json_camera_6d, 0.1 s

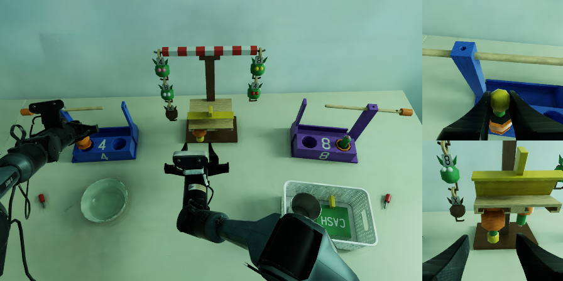R -36 20 756, 0 -72 70, 100 -1 -2, 58. L -388 -38 789, -13 -26 96, 98 -15 9, 23. Camera 766, -2 -56 -83
{"right": {"position": [-0.036, 0.020, 0.756], "rotation": [-0.023, -0.697, -0.717, 1.000, -0.014, -0.019], "gripper": 0.058}, "left": {"position": [-0.388, -0.038, 0.789], "rotation": [-0.125, -0.952, -0.279, 0.984, -0.154, 0.087], "gripper": 0.023}}

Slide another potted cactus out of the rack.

{"right": {"position": [-0.036, 0.005, 0.769], "rotation": [-0.019, -0.698, -0.716, 1.000, -0.012, -0.015], "gripper": 0.058}, "left": {"position": [-0.388, -0.030, 0.800], "rotation": [-0.137, -0.952, -0.274, 0.982, -0.166, 0.086], "gripper": 0.012}}
